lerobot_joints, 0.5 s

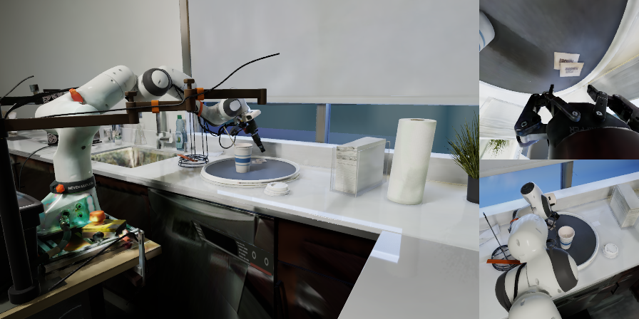R joints 8 59 -24 -60 -2 138 48, 851 -149 82, 31 -37 -88, 75 66 -2, 79. Camera -407 -1067 395, 74 63 -23, 65 -76 -2
{"j1.pos": 8.3, "j2.pos": 59.5, "j3.pos": -24.3, "j4.pos": -60.2, "j5.pos": -1.5, "j6.pos": 137.8, "j7.pos": 48.4, "grip.pos": 95}

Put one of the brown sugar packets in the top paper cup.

{"j1.pos": 6.5, "j2.pos": 63.3, "j3.pos": -22.5, "j4.pos": -57.0, "j5.pos": -0.5, "j6.pos": 138.7, "j7.pos": 47.4, "grip.pos": 94}
